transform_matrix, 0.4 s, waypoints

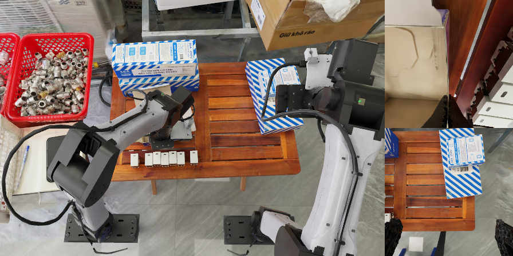R 274 -268 316, 47 2 -88, 2 -100 -1, 94. L 262 81 42, 1 20 -98, -98 -21 -5, 3. Camera -17 -25 900, 35 0 -94, 1 -100 1
right matrix: 0.882 0.023 0.470 0.274 0.016 -1.000 0.019 -0.268 0.470 -0.009 -0.882 0.316; gripper: 0.094
left matrix: 0.219 -0.976 0.008 0.262 -0.957 -0.213 0.196 0.081 -0.190 -0.050 -0.981 0.042; gripper: 0.003

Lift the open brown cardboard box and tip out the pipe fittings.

right matrix: 0.882 0.023 0.470 0.274 0.016 -1.000 0.019 -0.268 0.471 -0.010 -0.882 0.316
left matrix: 0.223 -0.975 0.007 0.263 -0.959 -0.218 0.180 0.078 -0.174 -0.047 -0.984 0.039; gripper: 0.002
